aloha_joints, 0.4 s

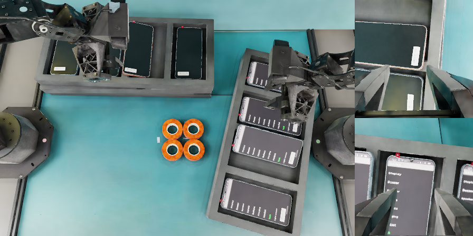R joints -23 -30 51 8 44 -20, 90 -211 142, 9 42 -90, 99 -14 4, 39. L joints 29 -15 29 -1 48 30, 173 142 197, 21 -41 -88, -97 -4 -22, 38. Camera -136 5 694, 29 1 -96, 0 -100 -1
[0.503, -0.261, 0.511, -0.012, 0.834, 0.525, 0.63, -0.394, -0.516, 0.887, 0.135, 0.766, -0.356, 0.63]

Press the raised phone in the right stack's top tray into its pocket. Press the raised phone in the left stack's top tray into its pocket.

[0.657, -0.068, 0.287, -0.007, 1.136, 0.679, 0.62, -0.535, -0.390, 0.772, 0.257, 1.075, -0.454, 0.62]
